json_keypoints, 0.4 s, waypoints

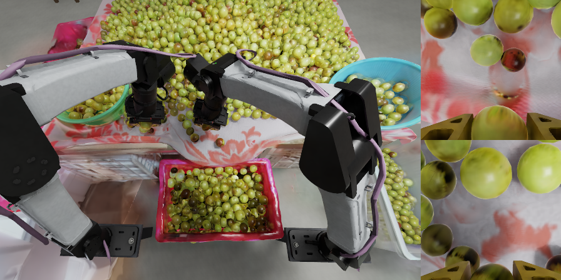R 343 25 434, 3 19 -98, -17 -97 -19, 26. L 334 217 458, -3 31 -95, 15 -94 -31, 32. Camera 55 -1 940, 42 2 -91, 2 -100 -2
{"right": {"points": [339.4, 2.1, 551.9, 346.6, 47.2, 438.5, 338.9, 2.9, 429.7]}, "left": {"points": [337.5, 180.5, 572.4, 338.2, 192.9, 450.3, 330.6, 241.8, 466.3]}}

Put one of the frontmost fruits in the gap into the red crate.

{"right": {"points": [338.7, 3.0, 551.0, 345.5, 46.0, 437.2, 338.6, 4.9, 429.2]}, "left": {"points": [338.7, 181.0, 573.6, 338.8, 194.1, 451.8, 331.5, 240.3, 466.7]}}
